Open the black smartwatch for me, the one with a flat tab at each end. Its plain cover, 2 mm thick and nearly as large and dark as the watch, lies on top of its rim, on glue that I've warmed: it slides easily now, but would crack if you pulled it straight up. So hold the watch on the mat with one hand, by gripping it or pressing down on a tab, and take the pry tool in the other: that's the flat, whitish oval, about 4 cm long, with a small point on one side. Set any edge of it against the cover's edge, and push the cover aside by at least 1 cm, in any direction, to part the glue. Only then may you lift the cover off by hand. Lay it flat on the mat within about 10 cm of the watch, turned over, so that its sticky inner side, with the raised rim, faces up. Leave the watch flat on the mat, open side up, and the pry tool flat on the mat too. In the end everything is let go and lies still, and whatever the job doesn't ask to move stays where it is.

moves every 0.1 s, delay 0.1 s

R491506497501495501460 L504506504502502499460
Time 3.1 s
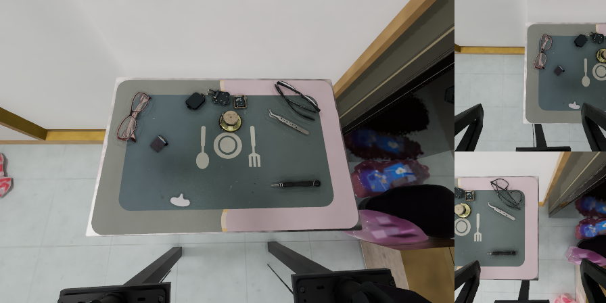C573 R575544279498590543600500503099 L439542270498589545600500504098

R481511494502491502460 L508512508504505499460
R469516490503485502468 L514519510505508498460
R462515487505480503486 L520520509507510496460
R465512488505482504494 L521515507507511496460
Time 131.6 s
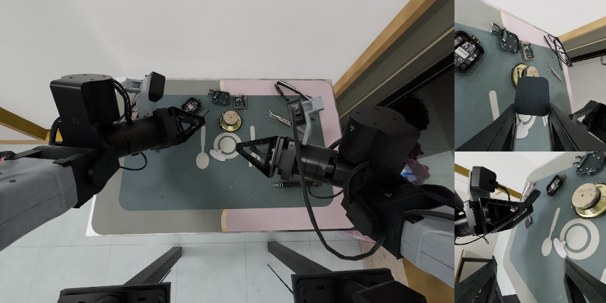C573 R514590280414537536548584527066 L491596293575549544559421487033

R512485496468514525500 L527467482480496470500
R512485497468514525500 L526468481479496471500
R512486498468514525500 L526469480478496471500
R510488499470513523500 L524469482480497473500
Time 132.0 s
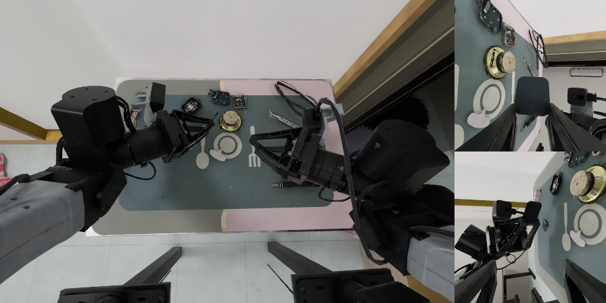C573 R519586278413525543524597492066 L498590288583535543533406512033

R508490501473512520500 L522472483481498476500
R501494505479509515500 L519475486484499480500
R496496510484508511500 L517476488487499482500
R492500512490506507500 L514476491492500485500
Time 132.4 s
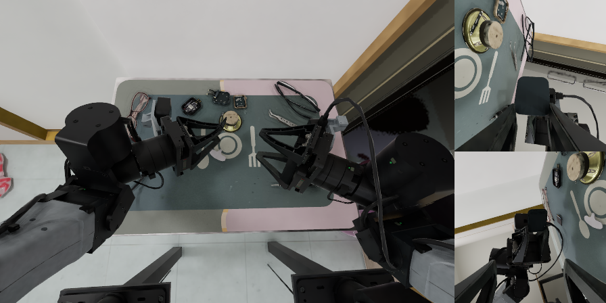C573 R519583278413520545507595471066 L501587284586527542515406529033

R490505512493504504500 L512478493494500488500
R492505512496503501500 L510480495497501491500
R495503511498503500500 L509480497500501493500
R497498511 L508480499503501495500
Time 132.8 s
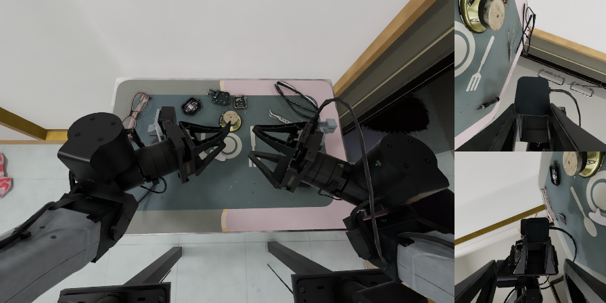C573 R516585279414520546502593463066 L503586282588523542505408540033

R499496511 L507480500505502496500
R499495510 L507480500506502497500
R499494509 L507480500507502497500
R499494509503500500500 L506480500507502498500
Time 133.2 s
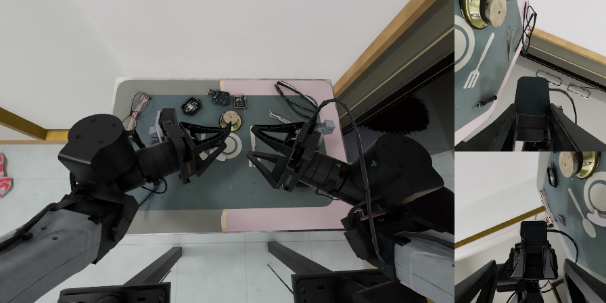C573 R516585279414521547502592461066 L503586282588522542503410542033

R499494509503500500500 L506481500507502498500
R499494509503500500500 L506481500507502498500
R499494509503500500500 L507481500507502498500
R499494509503500500500 L506482500507502498500
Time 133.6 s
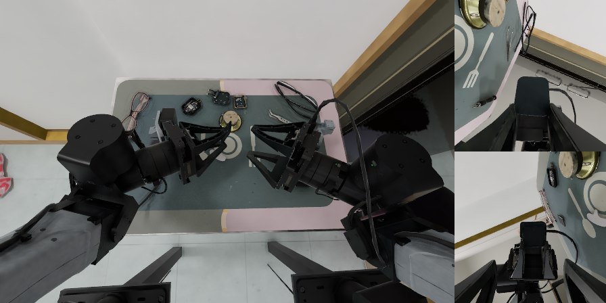C573 R516585279414521547502592461066 L503586282588522542503409542033

R499494509503500500500 L506482500507503498500
R499494507503500500500 L506481500507503498500
R500496505 L506481500507503498500
R500498503 L506481500507503498500
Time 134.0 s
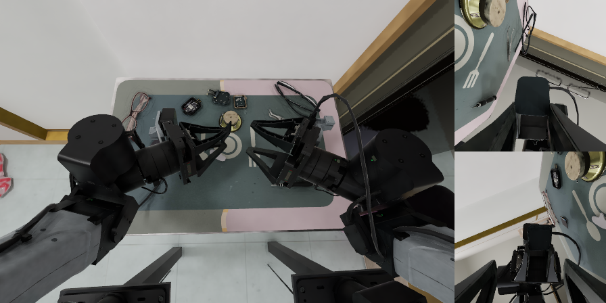C573 R516584281414520547501593462066 L503586282588523542503410543033

R501499502 L506481500507503498500
R501499502 L506481501507503498500
R500499502 L506480501508503498500
L507480501508503497500
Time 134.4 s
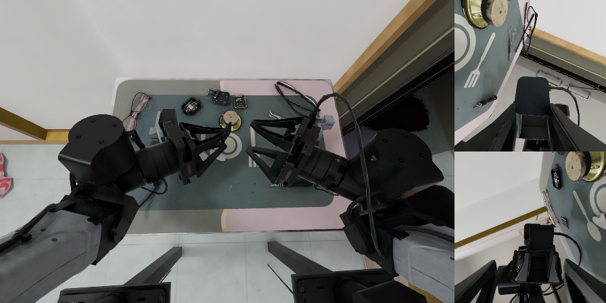C573 R515584281414520547501593463066 L503586282588523542503410543033

L506480501508503497500
R501499502 L506481501507503498500
R501499502 L506482500506503498500
L506482500507503498500
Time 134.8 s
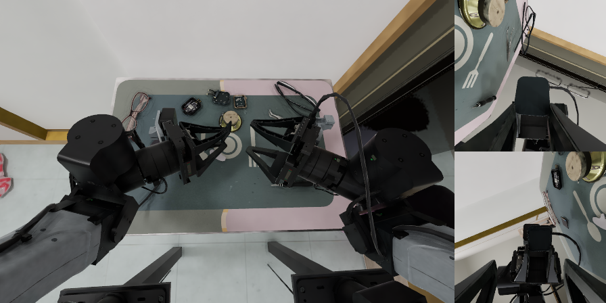C573 R515584281414520547501593463066 L503586282588523542503410543033

L507480501508503498500
L506480501508503498500
L506480501508503498500
L506480501508503498500
L507480501508503498500
R498501501 L506480501508503498500
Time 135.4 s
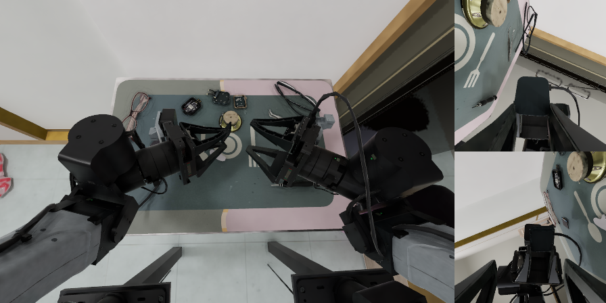C573 R515584282414520547501593463066 L503586282588523542503410543033

R496504502 L506482501507502498500
R494507504500499499500 L506483501507502498500
R492510505 L506483501507502498500
R490510505499498499500 L505484501506502498500
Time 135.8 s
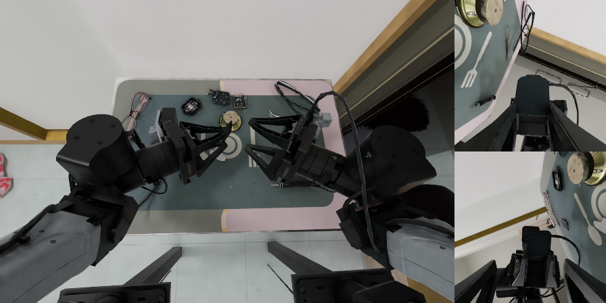C573 R514585283414520547502593464066 L504585282588522542503409542033

R490510505 L505485501505502498500
R489509506499499499500 L505485501505502498500
R489509506 L505485501505502498500
R488507506 L505485501505502498500
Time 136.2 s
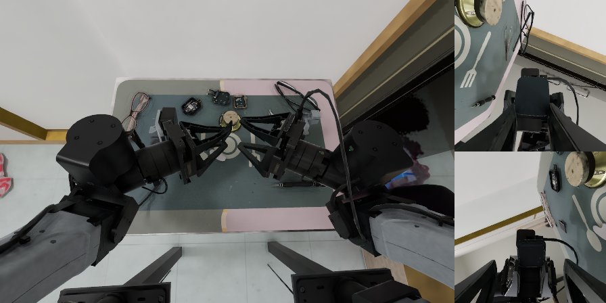C573 R511588285413520545503593464066 L504585282588522542503409541033

R489506505 L505485501505502498500
R492504504 L505486501505502498500
R493503505 L504490501504502499500
R493503504 L503493502503501499500
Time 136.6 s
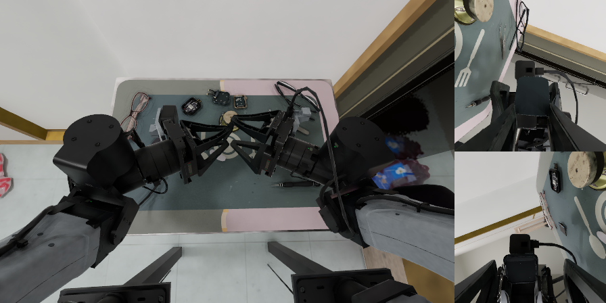C573 R508589286413521544504593465066 L504583281589520542502408539033

R494503503 L502493502
R495503503 L502494502
R495503503 L502495501
R495503502 L502495501
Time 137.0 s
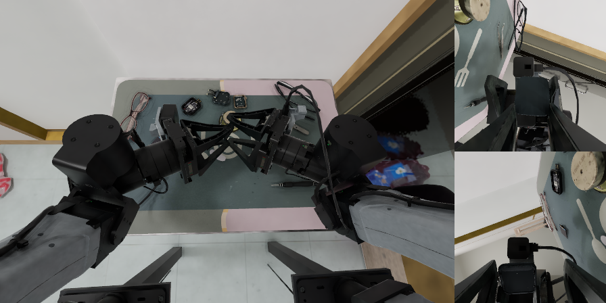C573 R506590288413521545505594465066 L505583281589519542502408538033

R496503501 L501495502
R497502500 L501495502
R498502500 L501495502
L501495502
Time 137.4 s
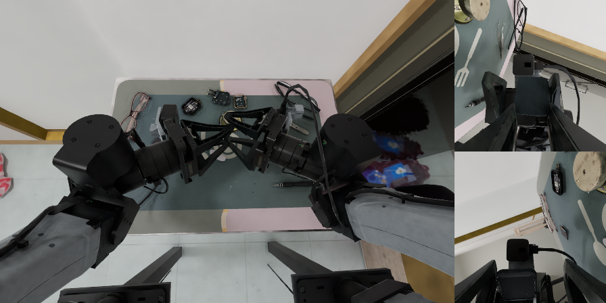C573 R505590288413521545505594466066 L505583281589519542502408538033

L501495502
L501495502
L501495502
L501496501
L501497500
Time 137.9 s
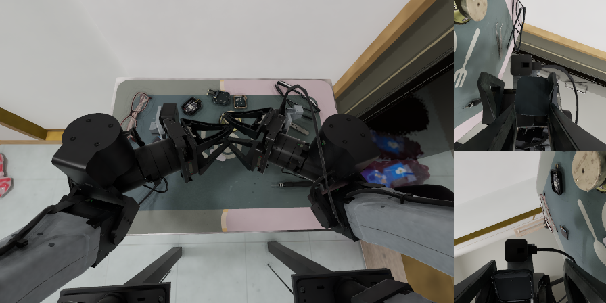C573 R505590288413521545504593464066 L505582282589519542502407537033

hold
hold
hold
hold
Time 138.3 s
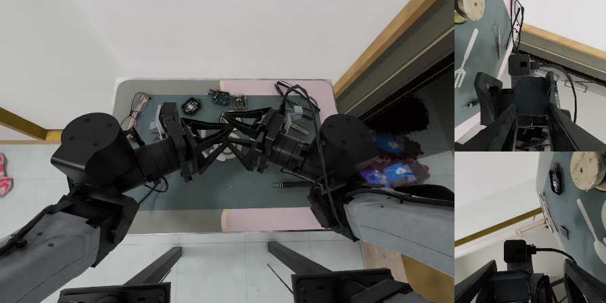C573 R505590288413521545504593463066 L505582282589518542502407537033

R501499499501499499500
R502497500
R502494499503500499500
R503491499504500499500
R504489499505501499500
R505488499506501498500
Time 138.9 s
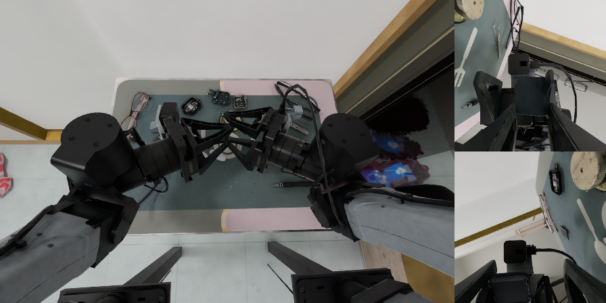C573 R505590288413521545504593463066 L505581282589518542502407537033

R505490499506501498500
R505491498506501498500
R505493498505501498500
R505494498504500498500
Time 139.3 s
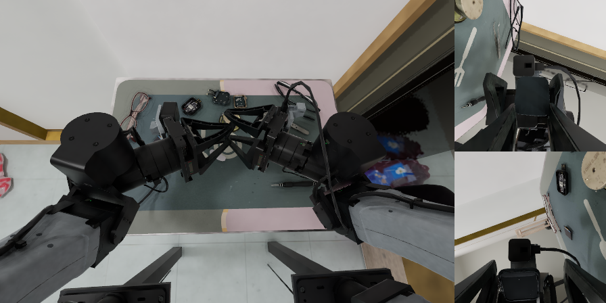C573 R505587289414520547504594467066 L505581282589518542502407537033

R504496498503500498500
R504497498503500499500
R503496498503500499500
R503496498503500499500
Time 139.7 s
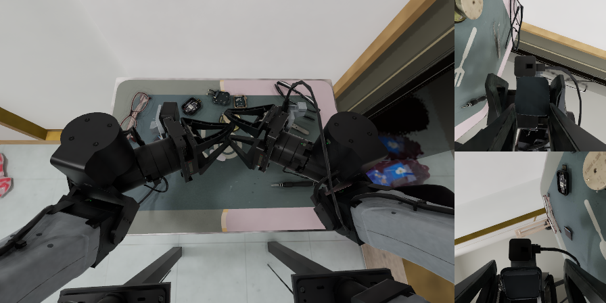C573 R505587288414521546505594467066 L505581282589518542502407537033

R503496498503500499500
R503496498503500499500
R504496498503500499500
R504496498503500499500
R503496498503500499500
R503496498503500499500
R503496498503500499500
R503495498503500499500
R504496498503500499500
R504496498503500499500
R503496498503500499500
R503496498503500499500
R503496498503500499500
R504496498503500499500
R504496498503500499500
R503497497
R502498497
R502499497
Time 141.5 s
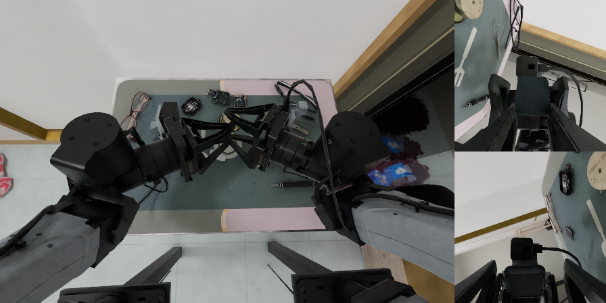C573 R505587288414520547505595468066 L505581282589518542502407537033

R502499497
R503500498
R503500498
R502499498501500500495
R501499498500500500495
R502499498500500500494
R503498498500500500494
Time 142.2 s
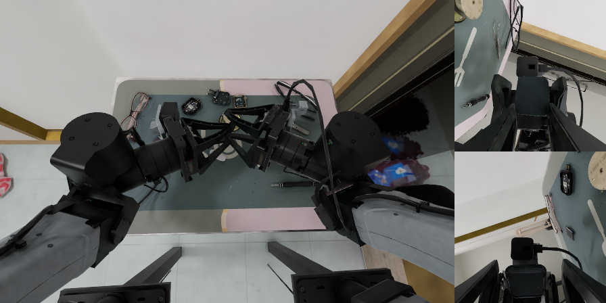C573 R505586288414520547505595468062 L505581282589518542502407537033

R503498498500500500494
R503498498500500500494
R503498498500500500494
R503498498500500500494
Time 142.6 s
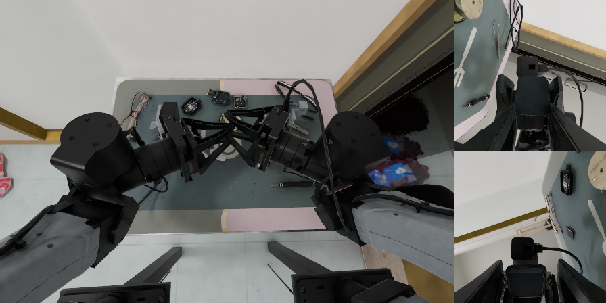C573 R505586288414520547505595468053 L505581282589518542502407537033

R503498498
R503498498
R503499498500500500494
R502501498500500500495
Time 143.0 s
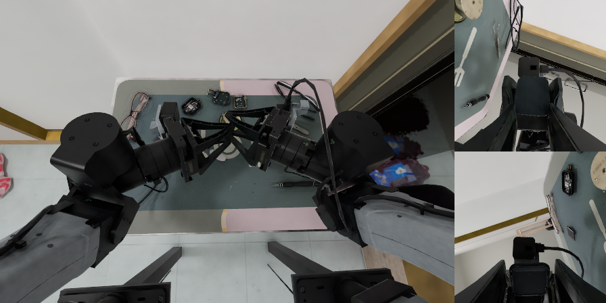C573 R505585289414519547504595469047 L505581282589518542502407537033

R502502498499500499494
R501503498499500499494
R501502498500500500494
R501502499500500500494
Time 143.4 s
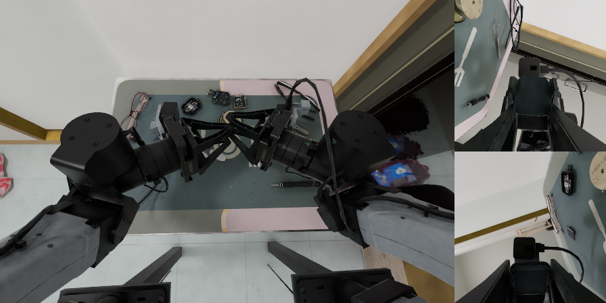C573 R506585288414520547504595468038 L505581282589518542502407537033

R501502499500500500494
R501502499500500500494
R501502499500500500494
R501502499500500500495
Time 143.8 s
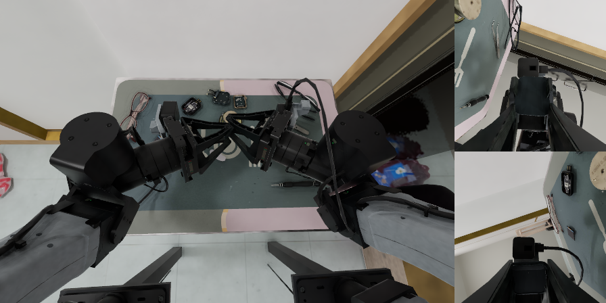C573 R506585288414520547504595468033 L505581282589518542502407536033

R501502499500500500495
R501502499500500500507
R500502499
R500502499
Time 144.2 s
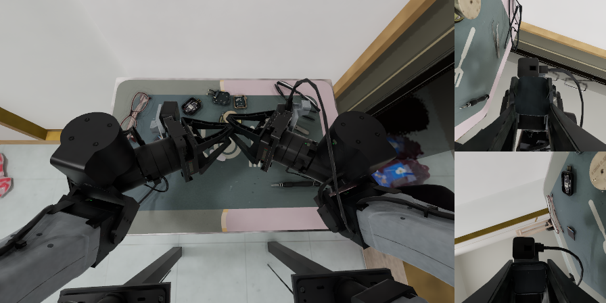C573 R506585288414520547504595469033 L505581282589518542502407536033

R500502499
R500502499
R500502499
R500502499
R500502499
R500502500
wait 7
L500501500499500500528
L500500500499500500528
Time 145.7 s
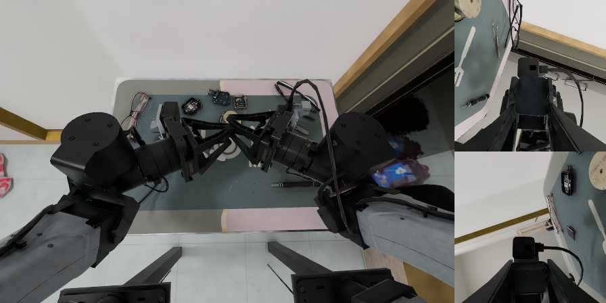C573 R506586288414520547504595468033 L505581281589518541502407536039

L489497495500500500515
L478494489
R505498495500498498500 L462489482503504504500
R510497491500498496500 L453486476505508508500
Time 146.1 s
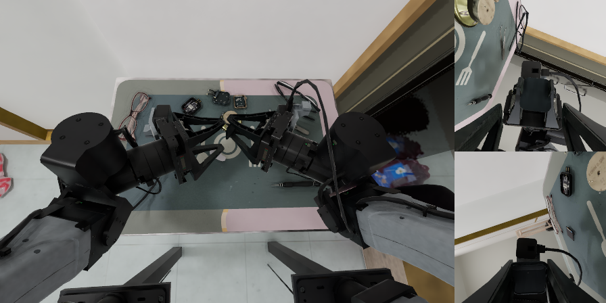C573 R506586288414521547505594467033 L500583281588522543502410543060

R503497495500494488500 L450481476512515514500
R492496500502489481500 L451470483521522519500
R482492510506485477500 L451465492531528522500
R477484517512483476500 L447470495533530525500
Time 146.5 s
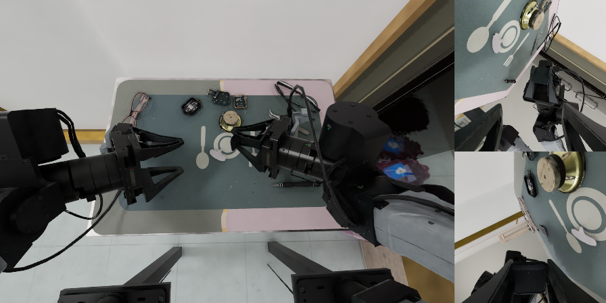C573 R509594285417542538522586453033 L483584272586540531515421560060

R474487518513482475500 L439480494529531529500
R476497520511484473500 L432484494528532533500
R478503521509485471500 L432488495527532534500
R479504522508485471500 L436495496525531533500
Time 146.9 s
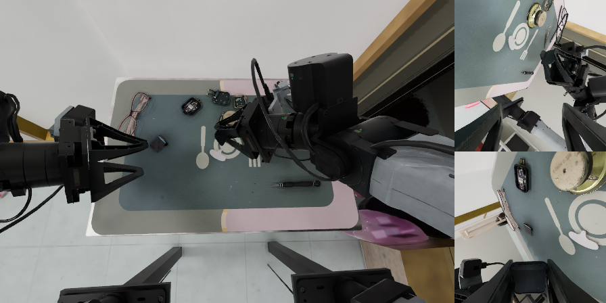C573 R502594288426564521553575459033 L468577269582554518540423549060

R479504523508485471500 L450503497521527527500
R480505523508485471500 L464506496514521521500
R480506522507485471500 L474504496509515515500
R481507523506485471500 L480502498507511511500
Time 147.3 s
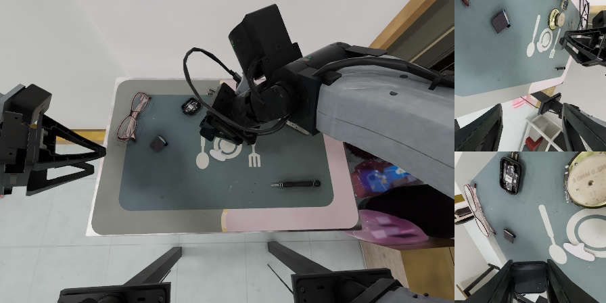C573 R495597291447584507579553469033 L454576267569571510567431526060

R481507523506485470500 L487501500505507506500
R481508523505485470500 L492501502504504503500
R481509522505485470500 L496500503503503501500
R481511523505485471500 L497499503503502500500
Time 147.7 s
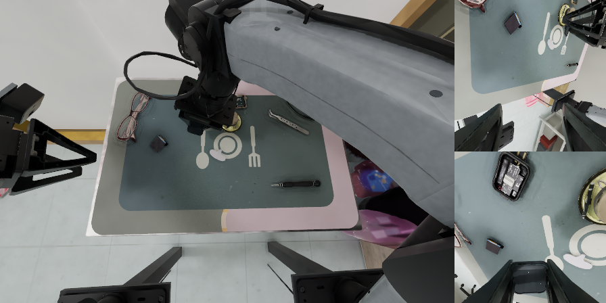C573 R489601295475597496596524482033 L450577265565576508574435520060

R486517520506488477500 L498498504503501500500
R490522518507491483500 L498498504
R497520512506495489500 L498498504
R499517509506497494500 L498498504
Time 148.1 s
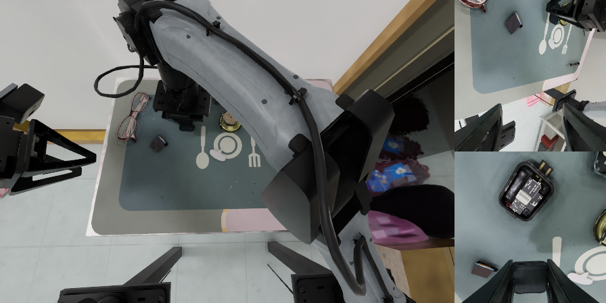C573 R484609300500600494600500495033 L450577265564576508574436519060

R500510505505498496500 L498498504
R502508500503498496500 L498498504
R501504499503498497500 L499498504
R501503499503498498500 L499499503
